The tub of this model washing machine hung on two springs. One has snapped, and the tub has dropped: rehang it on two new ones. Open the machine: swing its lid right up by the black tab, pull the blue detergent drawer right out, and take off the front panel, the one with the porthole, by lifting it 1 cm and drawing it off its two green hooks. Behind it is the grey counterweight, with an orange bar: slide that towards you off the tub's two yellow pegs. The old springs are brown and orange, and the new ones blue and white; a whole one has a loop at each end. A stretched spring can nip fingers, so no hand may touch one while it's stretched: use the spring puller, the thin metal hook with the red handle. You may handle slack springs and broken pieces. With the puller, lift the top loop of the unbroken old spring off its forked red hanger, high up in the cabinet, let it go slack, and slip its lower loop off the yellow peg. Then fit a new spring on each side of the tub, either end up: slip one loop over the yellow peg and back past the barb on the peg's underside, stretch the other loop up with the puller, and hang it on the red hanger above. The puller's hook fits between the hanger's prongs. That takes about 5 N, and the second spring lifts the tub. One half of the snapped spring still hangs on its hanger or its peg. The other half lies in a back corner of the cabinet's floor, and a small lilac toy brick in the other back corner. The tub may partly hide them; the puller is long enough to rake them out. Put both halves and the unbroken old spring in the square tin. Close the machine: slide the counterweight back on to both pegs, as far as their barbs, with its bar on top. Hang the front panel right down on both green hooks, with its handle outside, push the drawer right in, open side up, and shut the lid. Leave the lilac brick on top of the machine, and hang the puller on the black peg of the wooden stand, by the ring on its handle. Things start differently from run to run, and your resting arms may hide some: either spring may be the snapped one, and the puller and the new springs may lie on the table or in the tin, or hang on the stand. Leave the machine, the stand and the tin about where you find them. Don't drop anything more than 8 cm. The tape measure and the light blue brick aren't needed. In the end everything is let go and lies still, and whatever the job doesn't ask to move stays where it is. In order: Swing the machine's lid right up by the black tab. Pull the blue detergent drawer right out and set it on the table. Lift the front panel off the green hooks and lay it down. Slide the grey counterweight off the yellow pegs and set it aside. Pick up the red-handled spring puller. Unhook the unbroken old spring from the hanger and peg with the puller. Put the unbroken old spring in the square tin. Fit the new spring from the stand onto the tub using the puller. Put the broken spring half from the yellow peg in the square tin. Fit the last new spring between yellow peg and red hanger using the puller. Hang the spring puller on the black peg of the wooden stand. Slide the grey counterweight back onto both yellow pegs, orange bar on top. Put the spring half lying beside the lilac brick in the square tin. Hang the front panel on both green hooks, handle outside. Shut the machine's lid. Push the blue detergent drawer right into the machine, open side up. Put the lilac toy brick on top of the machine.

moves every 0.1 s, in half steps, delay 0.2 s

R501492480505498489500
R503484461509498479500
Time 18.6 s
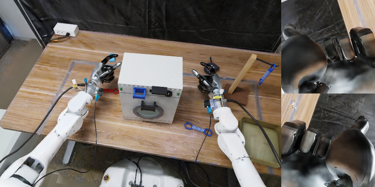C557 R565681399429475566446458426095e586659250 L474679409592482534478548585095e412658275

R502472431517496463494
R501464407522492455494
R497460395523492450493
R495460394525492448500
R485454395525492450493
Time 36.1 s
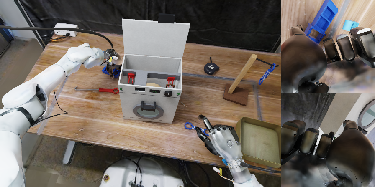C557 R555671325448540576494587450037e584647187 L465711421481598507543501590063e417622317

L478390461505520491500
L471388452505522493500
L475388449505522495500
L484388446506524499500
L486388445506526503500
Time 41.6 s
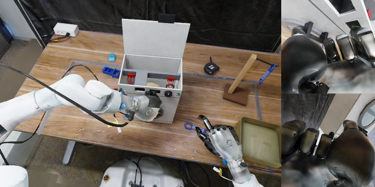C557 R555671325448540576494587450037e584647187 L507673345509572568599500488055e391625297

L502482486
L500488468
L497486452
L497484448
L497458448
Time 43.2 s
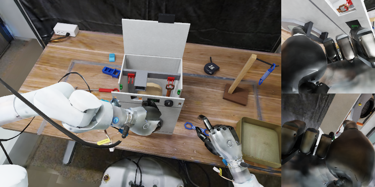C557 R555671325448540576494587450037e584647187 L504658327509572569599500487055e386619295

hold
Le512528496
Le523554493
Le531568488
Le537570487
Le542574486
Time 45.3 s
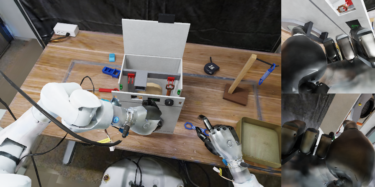C557 R555671325448540576494587450037e584647187 L504658327509572569599499488055e401643289

L452502489483484494490
L415504486472472490490e412474419
L393506483464464485490e403470386
L374508491462458485490
L370508496461454483490
L368506506463452481490
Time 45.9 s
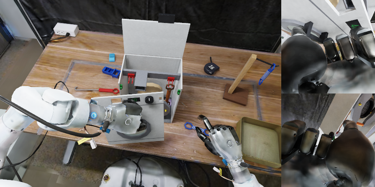C557 R555671325448540576494587450037e584647187 L488658323505585552599490507055e388640275

L368506510463452481490
L367506517463452479490
L370504522465454479490
L371504528469452478490
L373506532471452478490
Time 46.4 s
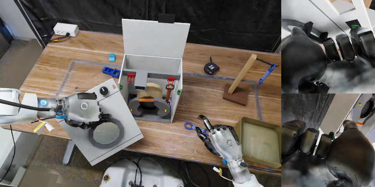C557 R555671325448540576494587450037e584647187 L458658324507597524586482548055e380639248

L378506537470452476490
L379506541472450476490
L383510547476450475490
L386512548478450475490
L390514554480450473490e497494490
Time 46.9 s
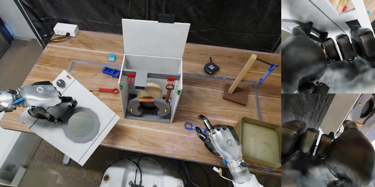C557 R555671325448540576494587450037e584647187 L428659333522597505555483582055e379637238

L393516559482450474490e499498496
L398522563486448474490
L402522566490448475490
L407528570492446475490
L412532575495446477490
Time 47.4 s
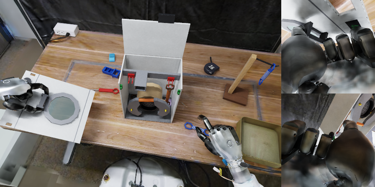C557 R555671325448540576494587450037e584647187 L399665348543590505506491599055e381639236

L422540578499446478490
L430546578501446478490
L442556577503446479490
L447562580505446481490
L461570580508446483490
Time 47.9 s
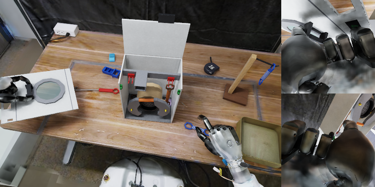C557 R555671325448540576494587450037e584647187 L379675365551582525461496592055e387647238

L469572581510446484490
L483580577510448486490
L491584578510450488490
L500582569510458488490e583540559
L504578560509464491490e574530564
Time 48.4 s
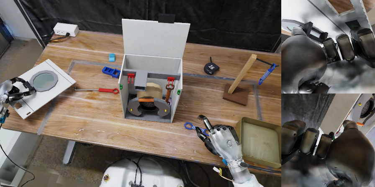C557 R555671325448540576494587450037e584647187 L366696382540574553421498562055e403659244

L504562540507478495490
L507550521504494497490
L503532510
L501520506
L501504508
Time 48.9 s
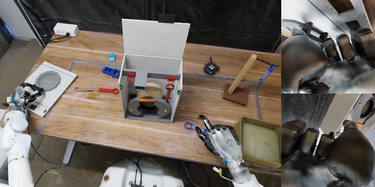C557 R555671325448540576494587450037e584647187 L366714391532570564410500544055e415665254

L503502504
L505502503
L504502501
L504502501
L504502501
L504502501
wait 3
R481502507500498498500 L500500500500500500523
R462504515497498496500 L500500500500500500523
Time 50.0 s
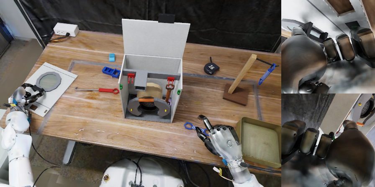C557 R555671325448540576494587450037e584647187 L366715392531570565410500544055e415665255

R427504524497498494500 L494480487500500500514
R405504527497498492500 L486458474
R388502524499500494500 L491438463503504508495
R386498522501502494500 L500432460504510516495
R384498524501502496500 L553454476500526526491
